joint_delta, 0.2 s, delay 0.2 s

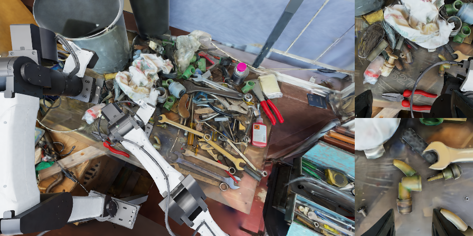R joints 58 146 139 -70 24 65, 341 197 82, 45 -2 -89, -15 -99 -5, 39. L joints 19 94 113 -82 8 17, 346 324 308, 46 1 -89, 0 -100 -1, 79. Camera 154 0 753, 36 11 -93, 28 -96 -1

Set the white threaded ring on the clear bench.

R504557583471502480501 L500500500500500500499
